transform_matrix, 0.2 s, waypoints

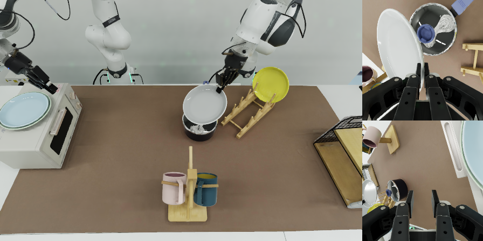R 457 -529 297, 30 66 -69, -30 -62 -73, 30. L 450 141 281, 25 -32 -92, -52 75 -40, 8. Camera 1043 -39 889, -58 2 -81, 2 100 1
right matrix: 0.908 -0.296 0.298 0.457 -0.420 -0.620 0.663 -0.529 -0.012 -0.727 -0.687 0.297; gripper: 0.030
left matrix: -0.813 -0.525 0.251 0.450 -0.581 0.750 -0.316 0.141 -0.022 -0.403 -0.915 0.281; gripper: 0.008

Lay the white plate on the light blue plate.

right matrix: 0.928 -0.265 0.260 0.451 -0.372 -0.649 0.664 -0.433 -0.007 -0.713 -0.701 0.290
left matrix: -0.815 -0.439 0.377 0.444 -0.579 0.614 -0.536 0.078 0.004 -0.655 -0.755 0.269; gripper: 0.000
